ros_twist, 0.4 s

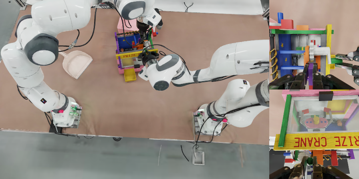R 322 -36 302, 85 19 -49, -22 98 0, 14. L 389 -10 335, 0 0 -100, -97 -24 0, 9. Camera -207 10 1090, 32 1 -95, 5 -100 1

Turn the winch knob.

right_twist: {linear: {x: 0.000, y: 0.000, z: 0.000}, angular: {x: 0.00, y: 0.00, z: 0.00}}
right_gripper: {position: 0.000}
left_twist: {linear: {x: -0.001, y: 0.000, z: 0.000}, angular: {x: 0.01, y: 0.00, z: 0.00}}
left_gripper: {position: 0.038}
